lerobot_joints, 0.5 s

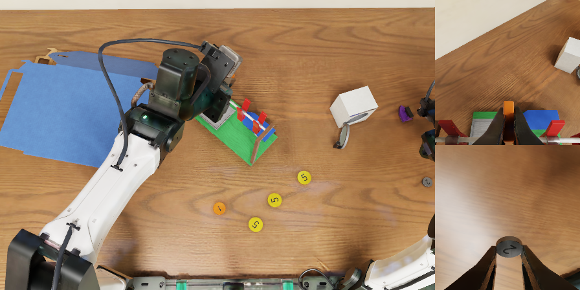R joints -33 109 85 -64 -2 -51, 306 -447 90, 4 1 -100, 31 -95 0, 23. L joints -25 90 70 -12 17 9, 410 13 229, 62 -58 -53, -68 -74 2, 8. Camera 53 36 883, 32 0 -95, 0 -100 0
{"right_j1.pos": -32.8, "right_j2.pos": 109.0, "right_j3.pos": 85.1, "right_j4.pos": -64.0, "right_j5.pos": -1.9, "right_j6.pos": -51.4, "right_grip.pos": 24, "left_j1.pos": -25.4, "left_j2.pos": 90.1, "left_j3.pos": 70.0, "left_j4.pos": -12.2, "left_j5.pos": 16.6, "left_j6.pos": 8.7, "left_grip.pos": 8}

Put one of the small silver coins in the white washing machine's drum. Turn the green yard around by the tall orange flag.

{"right_j1.pos": -34.3, "right_j2.pos": 91.3, "right_j3.pos": 61.3, "right_j4.pos": -42.8, "right_j5.pos": -22.0, "right_j6.pos": -50.1, "right_grip.pos": 13, "left_j1.pos": -15.0, "left_j2.pos": 99.6, "left_j3.pos": 86.8, "left_j4.pos": -31.1, "left_j5.pos": 48.5, "left_j6.pos": 35.1, "left_grip.pos": 0}
